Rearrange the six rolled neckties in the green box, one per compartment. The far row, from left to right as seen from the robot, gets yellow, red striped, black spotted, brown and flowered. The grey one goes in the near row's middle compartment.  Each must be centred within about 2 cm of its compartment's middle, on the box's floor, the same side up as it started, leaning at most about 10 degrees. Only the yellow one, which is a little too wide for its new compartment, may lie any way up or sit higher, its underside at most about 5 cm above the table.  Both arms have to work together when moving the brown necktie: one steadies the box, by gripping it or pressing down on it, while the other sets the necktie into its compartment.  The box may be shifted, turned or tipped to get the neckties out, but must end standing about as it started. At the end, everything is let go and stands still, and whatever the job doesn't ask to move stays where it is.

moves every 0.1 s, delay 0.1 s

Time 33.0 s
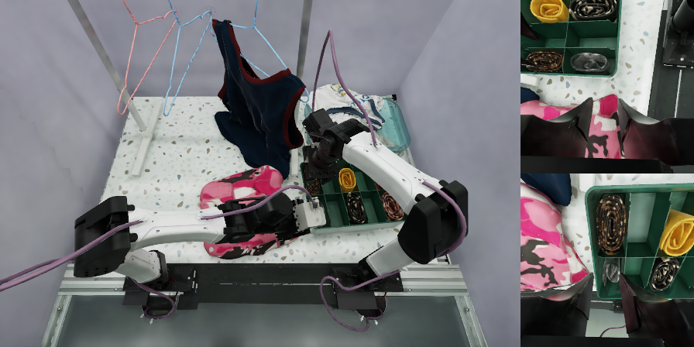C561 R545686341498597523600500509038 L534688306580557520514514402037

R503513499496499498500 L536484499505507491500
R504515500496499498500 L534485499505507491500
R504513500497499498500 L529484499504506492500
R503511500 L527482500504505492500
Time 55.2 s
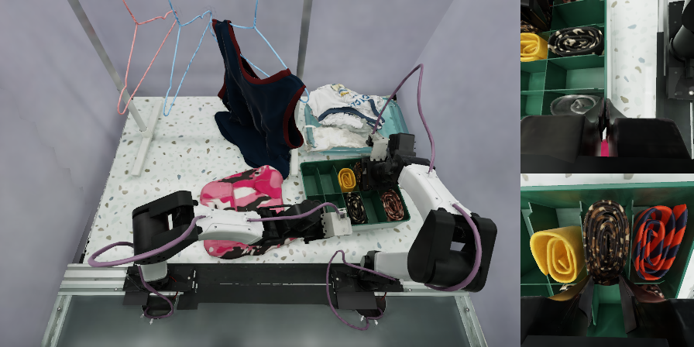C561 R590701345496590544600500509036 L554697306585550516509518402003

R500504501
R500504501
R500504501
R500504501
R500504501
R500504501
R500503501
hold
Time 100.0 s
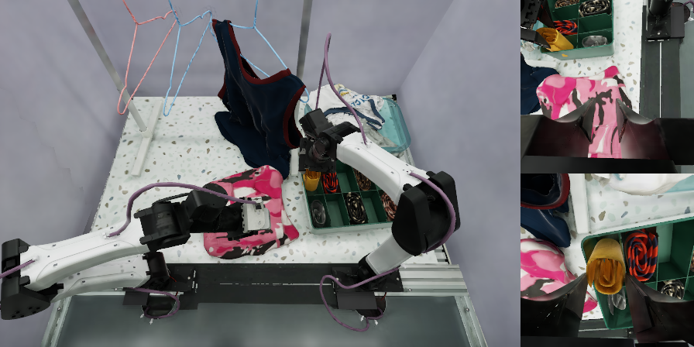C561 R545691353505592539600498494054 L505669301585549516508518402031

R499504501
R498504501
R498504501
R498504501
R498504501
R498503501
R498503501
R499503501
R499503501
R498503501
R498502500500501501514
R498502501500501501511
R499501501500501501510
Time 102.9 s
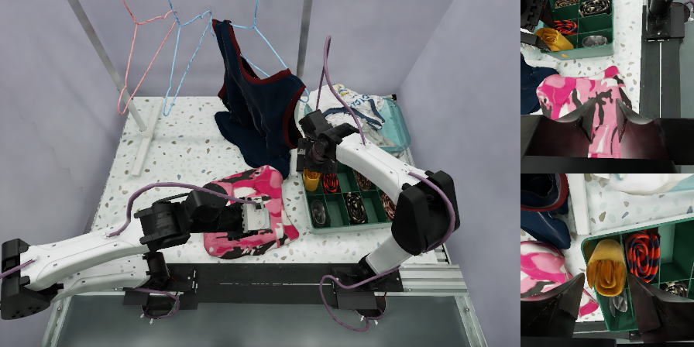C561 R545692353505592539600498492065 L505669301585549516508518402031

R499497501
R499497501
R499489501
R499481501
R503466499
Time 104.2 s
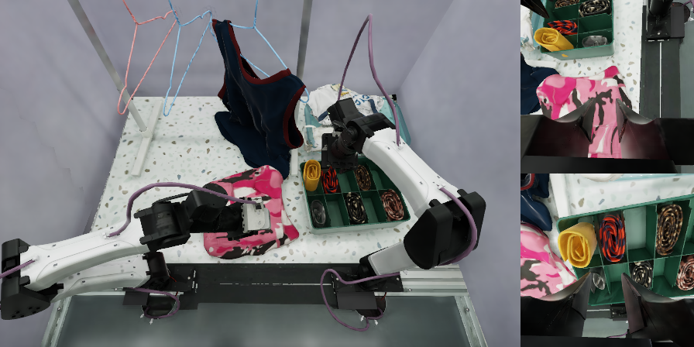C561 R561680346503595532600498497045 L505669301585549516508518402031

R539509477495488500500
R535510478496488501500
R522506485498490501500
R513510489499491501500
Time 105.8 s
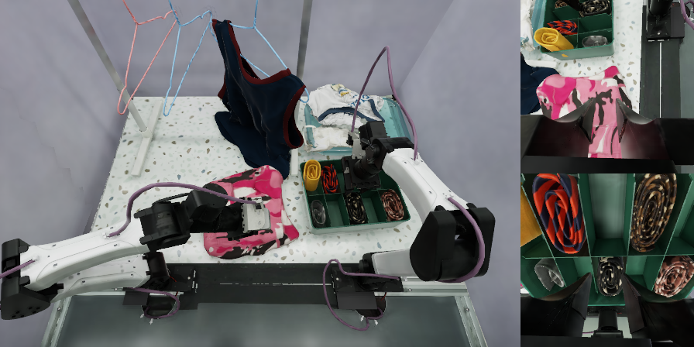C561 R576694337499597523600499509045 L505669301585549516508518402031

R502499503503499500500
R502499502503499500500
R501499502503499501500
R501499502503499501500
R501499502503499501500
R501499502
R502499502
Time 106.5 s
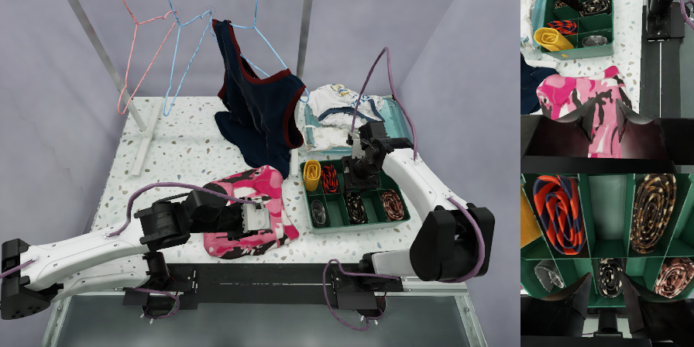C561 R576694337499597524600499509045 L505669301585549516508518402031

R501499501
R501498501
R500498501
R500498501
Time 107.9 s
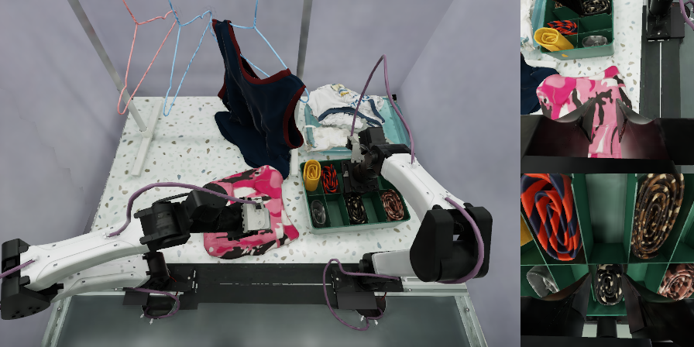C561 R576699337498597524600499510045 L505669301585549516508518402031

R501507501
R500508501
R500507501
R500505501
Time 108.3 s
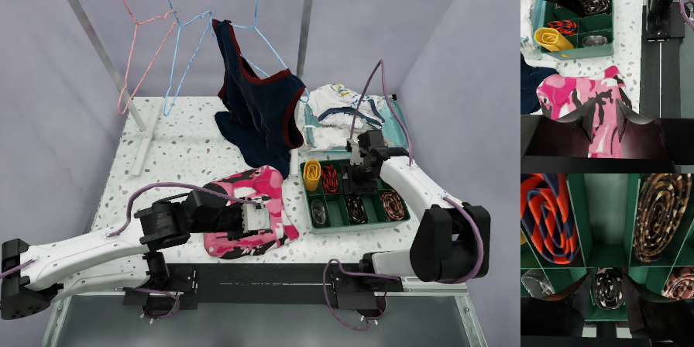C561 R576701336498597525600499510045 L505669301585549516508518402031

R500502502
R500501502
hold
hold
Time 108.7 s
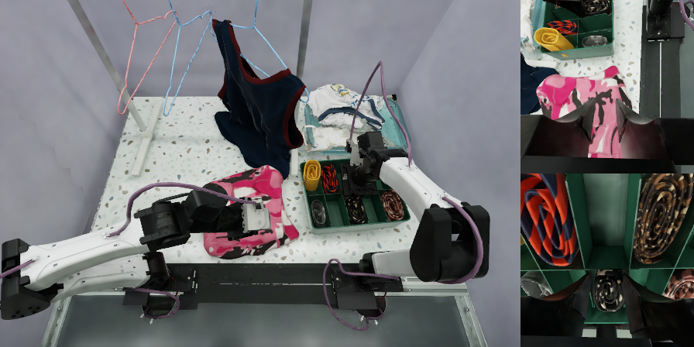C561 R576702337498597526600499510045 L505669301585549516508518402031

hold
R500500499500499500460
R500499498500499500460
R500499498500500500461
R500499498500500500461
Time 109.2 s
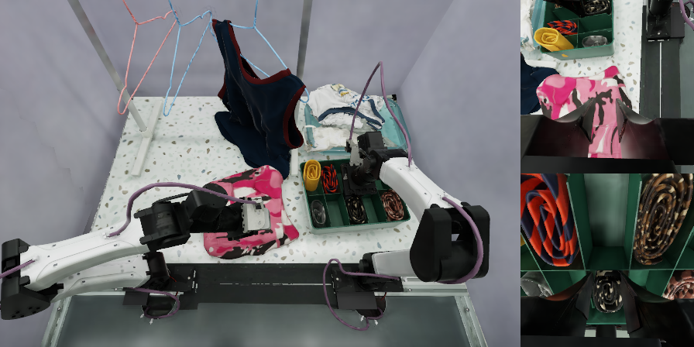C561 R576702337498597526599499510040 L505669301585549516508518402031

R500499498500500500461
R500499498
R500499498
R500499498
R500499498
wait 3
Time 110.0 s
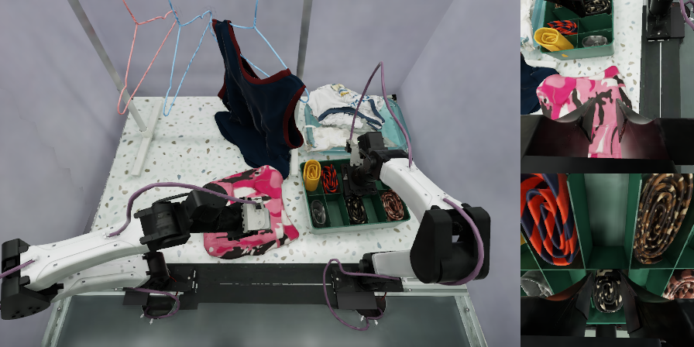C561 R576702336498596526599499510040 L505669301585549516508518402031

hold
R497484504501500500490
R494468508503500501490
R494463508503501501490
R495463506503501501490
R496466501
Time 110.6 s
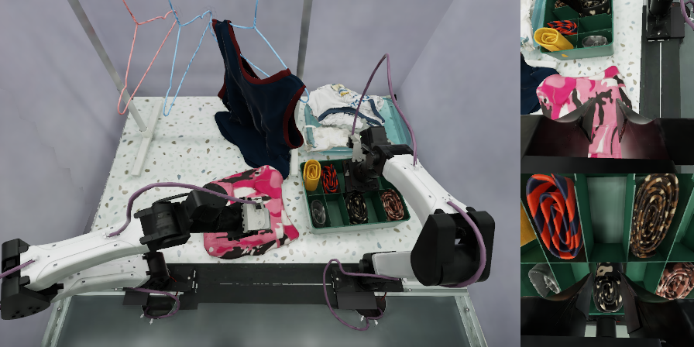C561 R576694337498596528599499510040 L505669301585549516508518402031

R497465500
R498460499
R498456498500501500490
R499453498498501500490
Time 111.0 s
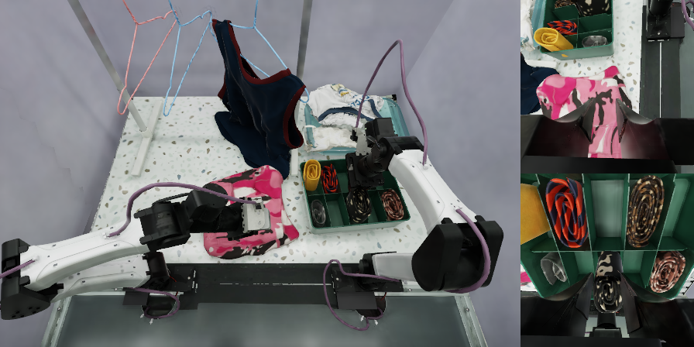C561 R576685337497596528599500510040 L505669301585549516508518402031

R499452499497501500490
R498460511501500500490
R497471523503500500490
R497482530505501500490
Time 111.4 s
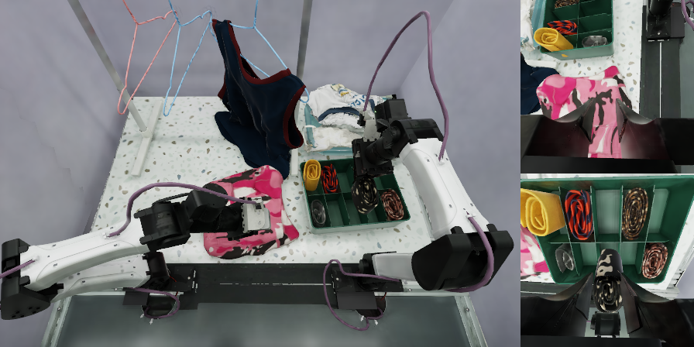C561 R576671340497595532599499510040 L505669301585549516508518402031

R495488540508501500490
R495491544510501501490
R494492547511500501490
R493497546511500501490
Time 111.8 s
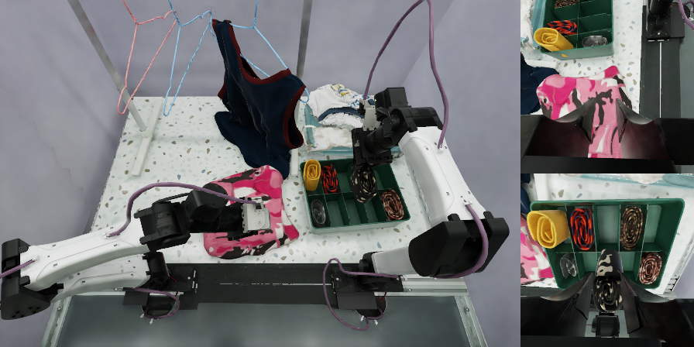C561 R575669348497593536599499510040 L505669301585549516508518402031

R494499542511500501490
R494501537510500501490
R494501533510500501490
R495502527508500501490
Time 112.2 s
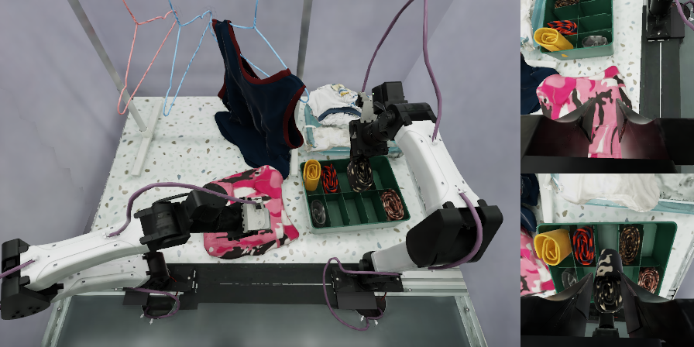C561 R575670356497591542599499510040 L505669301585549516508518402031

R495505522506501501490
R496509517504501500490
R496513514
R496514513
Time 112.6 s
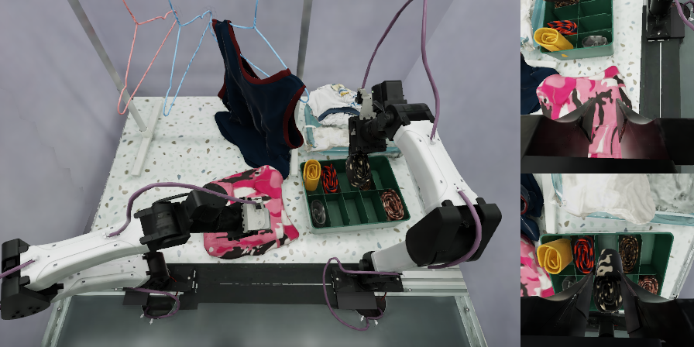C561 R575671359496589546599499510040 L505669301585549516508518402031

R495513514
R495510514
R495508513
R496506512
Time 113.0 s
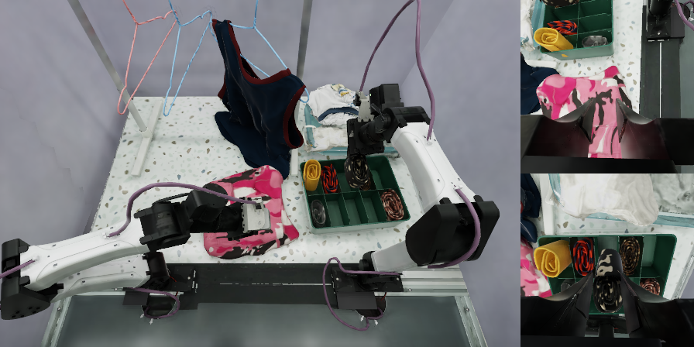C561 R574673359496589546599499510040 L505669301585549516508518402031

R496505510
R496505510
R496505509
R496505509
R496505509
R496504510
R496504510
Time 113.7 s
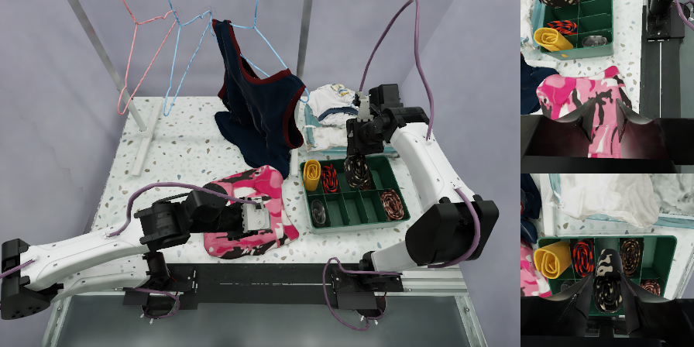C561 R574673360496589546599499510040 L505669301585549516508518402031

R497504509
R498502507
R499502507
R499502506
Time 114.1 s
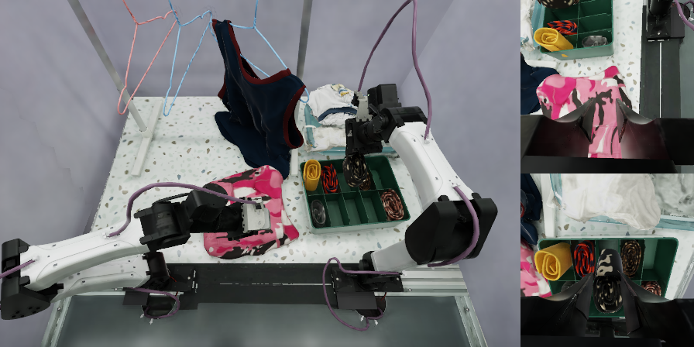C561 R574674361496588547599499510040 L505669301585549516508518402031

R499502506
R499502506
R499502506
R499502506
R499502506
R499502506
R499502506
R499502504
R499500503
hold
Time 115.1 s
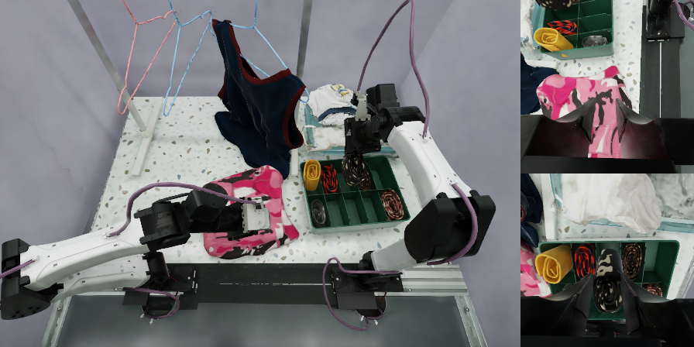C561 R573675362496588547599500510040 L505669301585549516508518402031

hold
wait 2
R500503501
R500505502
R500508502
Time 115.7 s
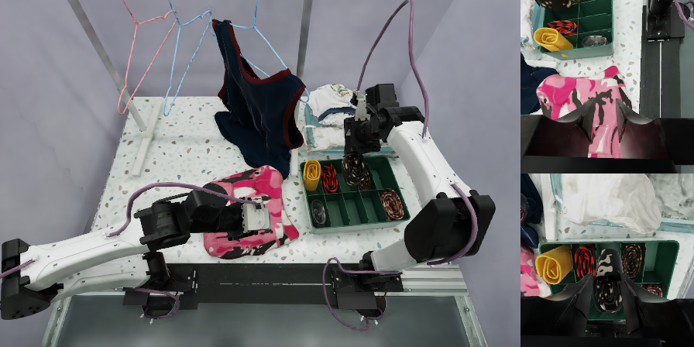C561 R573675362496588547600499510040 L505669301585549516508518402031

R500510501
R499511501
R499511501
R499508501
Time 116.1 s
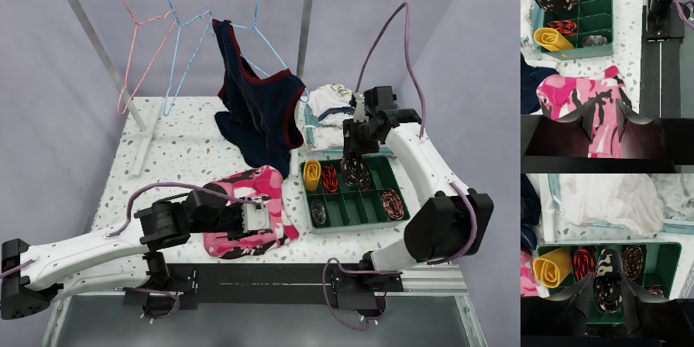C561 R573678362496588547600499510040 L505669301585549516508518402031

R500505501
R500503500
R500502500
R500502499
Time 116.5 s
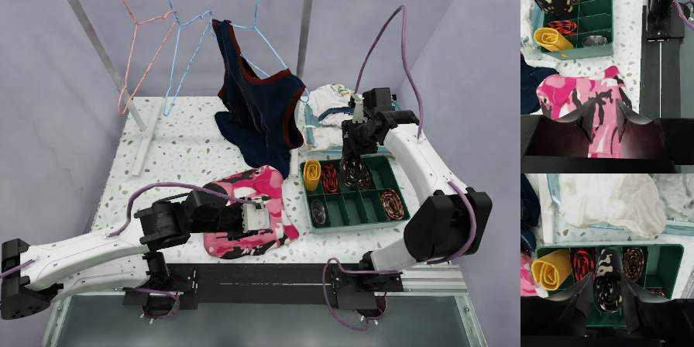C561 R573678363496588548600499510040 L505669301585549516508518402031

R500502499
R500502499
R500502499
R500502499
R501502499
R501502499
R501502499
R501502499
R501502499
R501501499
R500501499
hold
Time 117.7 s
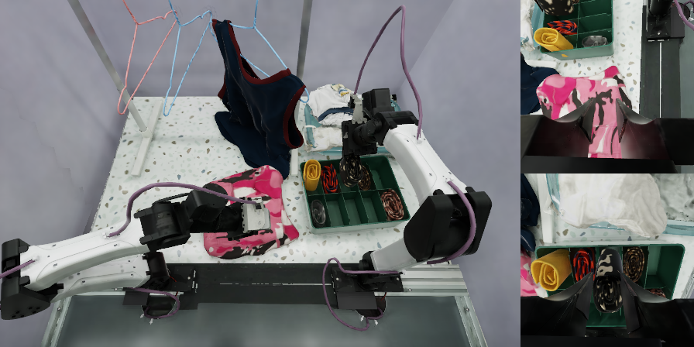C561 R573679363496588547600499510040 L505669301585549516508518402031

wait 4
R500503500499500500490
R500506500498500500490
R500510501497500500490
R500512501496500500490
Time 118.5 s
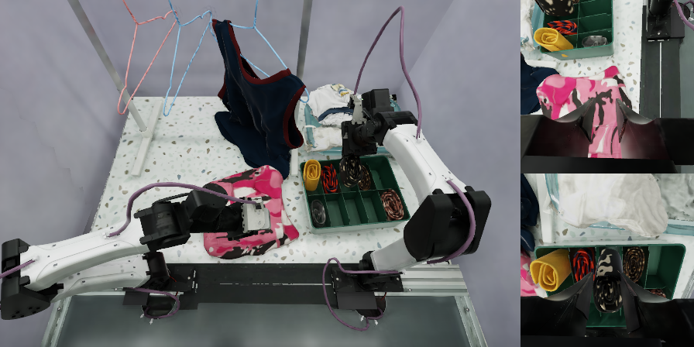C561 R573681363497589545600499510040 L505669301585549516508518402031

R500513500496500500490
R500512500496500500490
R500508500
R500507501497500500490
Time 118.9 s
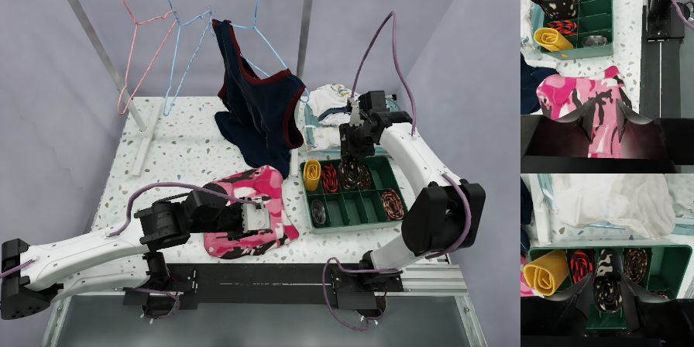C561 R573684363497591542600499510040 L505669301585549516508518402031

R500507501497500500490
R500506501497500500490
R500506502496500500490
R500505502496500500490
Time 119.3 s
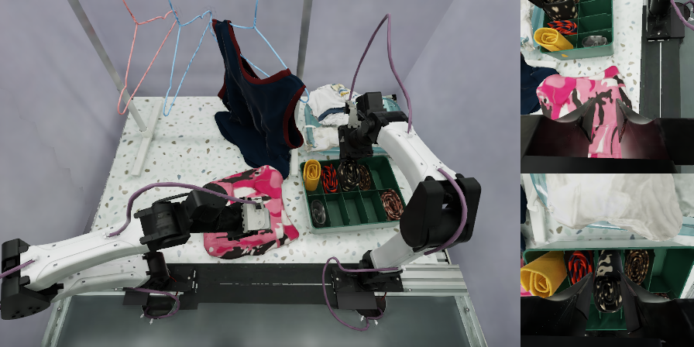C561 R573687363497592539600499510040 L505669301585549516508518402031

R500503503497500500490
R500499502
R500494501
R500493501
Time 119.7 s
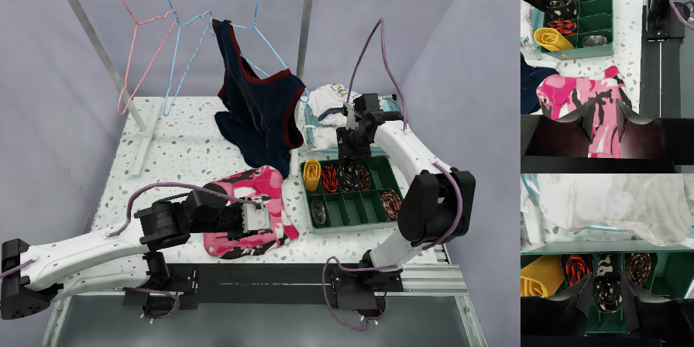C561 R573689363498593537600499510040 L505669301585549516508518402031

R500493501
R500493501
R500493501
R500493501
R500493501
R500495500
R500498499
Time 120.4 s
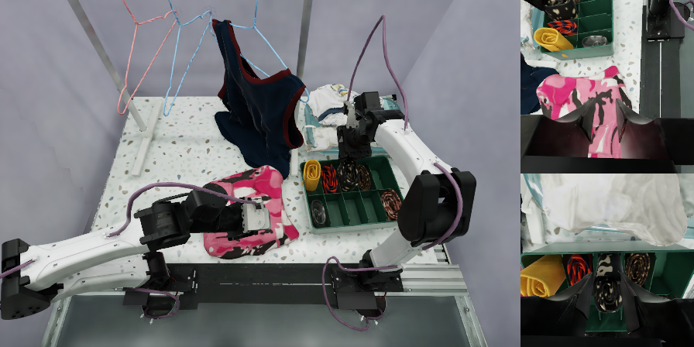C561 R573688364497593537600499510040 L505669301585549516508518402031

hold
hold
hold
hold
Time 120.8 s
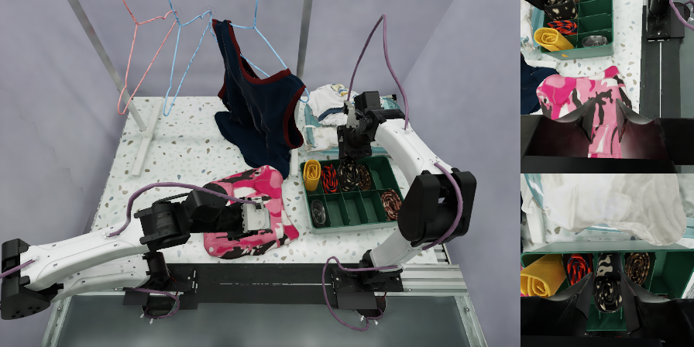C561 R573688363498593537600499510040 L505669301585549516508518402031

hold
hold
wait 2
R500505502497499500490
R500511503495499500490
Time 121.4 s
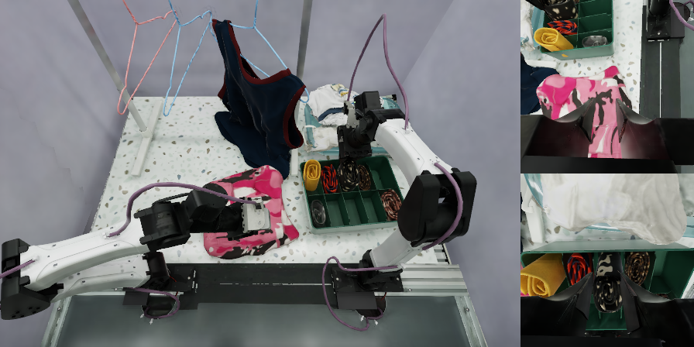C561 R573688364498593536600499510040 L505669301585549516508518402031

R501517505492500500490
R501522503491500499490
R500520502493499499490
R500517501495499500490
